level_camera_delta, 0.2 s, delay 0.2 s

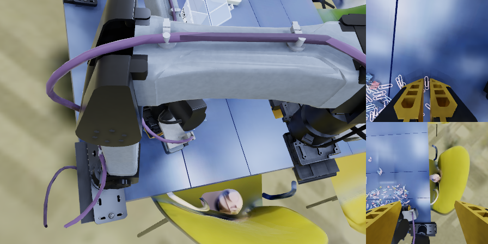R 338 322 166, 44 89 12, 23 2 -97, 93. L 174 613 269, 12 96 -24, -89 0 -46, 6. Camera 626, 34 84 43, 93 -38 0

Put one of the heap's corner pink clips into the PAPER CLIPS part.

R500500500 L502473496501500500497
